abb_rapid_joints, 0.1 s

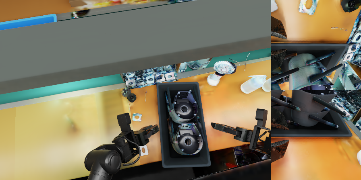R joints 30 -28 -14 -91 -50 43 29, 241 -320 58, 51 51 -70, -12 -76 -64, 25. L joints 11 16 -23 -96 53 43 4, 286 -26 58, 33 -64 -69, -12 -76 64, 26. Camera 177 87 991, 32 -6 -95, -19 -98 0
T_ROB_R: MoveAbsJ [30.4,-27.6,-14.3,-91.1,-50.5,42.9,29.0], vmax, fine, tool0;
T_ROB_R: g_MoveTo 25.4;
T_ROB_L: MoveAbsJ [10.6,15.8,-22.9,-96.2,52.9,43.5,4.1], vmax, fine, tool0;
T_ROB_L: g_MoveTo 25.5;

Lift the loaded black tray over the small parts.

T_ROB_R: MoveAbsJ [29.9,-27.8,-14.3,-90.9,-50.7,43.4,28.7], vmax, fine, tool0;
T_ROB_R: g_MoveTo 25.1;
T_ROB_L: MoveAbsJ [10.1,15.6,-23.0,-95.6,53.1,43.8,4.1], vmax, fine, tool0;
T_ROB_L: g_MoveTo 24.8;
